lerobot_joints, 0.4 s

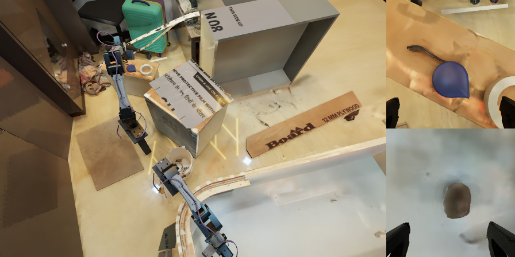R joints -91 180 114 -18 7 79, -32 -665 101, -12 -9 -99, -16 98 -7, 68. L joints 64 143 112 -25 0 0, 269 745 423, 25 49 -83, 89 -45 0, 89. Camera -63 -488 1559, 28 34 -90, 77 -63 0
{"right_j1.pos": -91.1, "right_j2.pos": 179.9, "right_j3.pos": 114.0, "right_j4.pos": -18.4, "right_j5.pos": 6.9, "right_j6.pos": 79.3, "right_grip.pos": 75, "left_j1.pos": 63.7, "left_j2.pos": 142.9, "left_j3.pos": 111.6, "left_j4.pos": -25.4, "left_j5.pos": 0.2, "left_j6.pos": 0.3, "left_grip.pos": 99}

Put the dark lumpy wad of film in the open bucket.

{"right_j1.pos": -91.3, "right_j2.pos": 188.9, "right_j3.pos": 121.3, "right_j4.pos": -16.2, "right_j5.pos": 6.4, "right_j6.pos": 77.8, "right_grip.pos": 76, "left_j1.pos": 63.7, "left_j2.pos": 142.9, "left_j3.pos": 111.6, "left_j4.pos": -25.4, "left_j5.pos": 0.2, "left_j6.pos": 0.3, "left_grip.pos": 100}
